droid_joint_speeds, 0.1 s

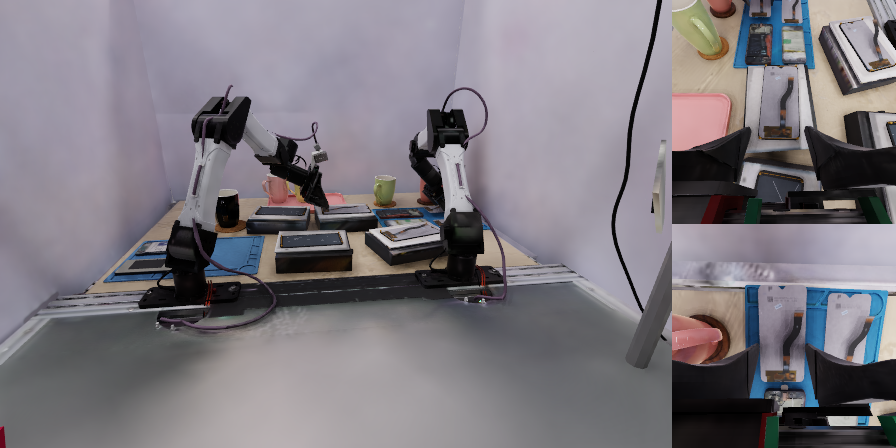R joints -8 136 111 -56 44 76, 468 -462 35, 2 -70 -71, -100 -3 1, 72. L joints -25 120 86 -14 54 42, 399 -23 91, 0 -90 -44, -100 0 1, 85. Camera -662 72 419, 93 -11 -36, -12 -99 0

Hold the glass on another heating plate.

[0.01, 0.01, -0.01, 0.02, 0.00, 0.01, 0.28, -0.02, 0.01, 0.00, 0.03, -0.01, -0.02, 0.00]
